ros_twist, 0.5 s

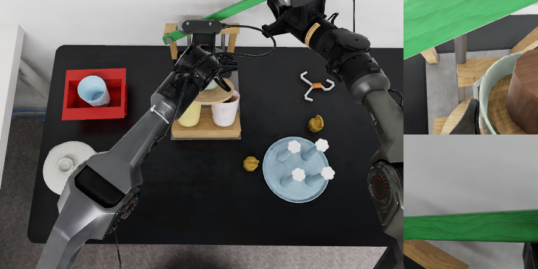R 611 -169 299, 82 46 -35, 49 -87 0, 0. L 519 -27 200, 50 -11 -86, -10 -99 7, 71. Camera 149 -6 859, 28 -1 -96, -2 -100 0

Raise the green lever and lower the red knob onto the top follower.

right_twist: {linear: {x: 0.000, y: 0.000, z: 0.000}, angular: {x: 0.00, y: 0.00, z: 0.00}}
right_gripper: {position: 0.000}
left_twist: {linear: {x: 0.000, y: 0.000, z: -0.001}, angular: {x: 0.00, y: 0.00, z: 0.00}}
left_gripper: {position: 0.059}
